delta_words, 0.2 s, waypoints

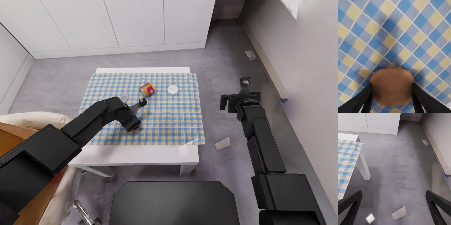R 285 527 387, 7 54 84, 99 -14 0, 99. L -166 631 308, 13 98 11, 64 0 -77, 56. Base. Camera 647, 0 87 50, 100 0 0

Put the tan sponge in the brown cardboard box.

R up 1 tipaway 0 L right 8 up 38 near 5 tipaway 0 close 2 B500500499
